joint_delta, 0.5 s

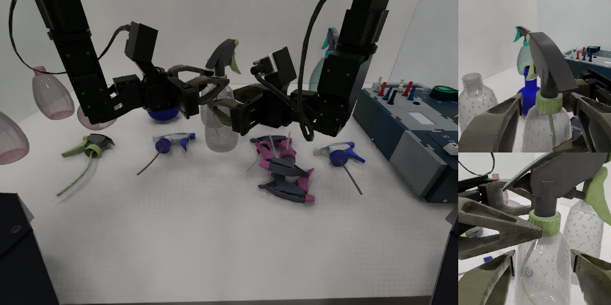R joints 39 37 51 -13 -83 -2, 319 8 114, 63 77 -11, 77 -63 1, 55. L joints -27 35 53 26 -90 -2, 323 20 153, 56 -83 -1, -83 -56 0, 48. Camera -116 -8 310, 80 1 -60, 1 -100 -1

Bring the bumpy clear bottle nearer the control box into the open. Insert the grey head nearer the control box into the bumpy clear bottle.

R500500499502500500459 L529331609518641448502
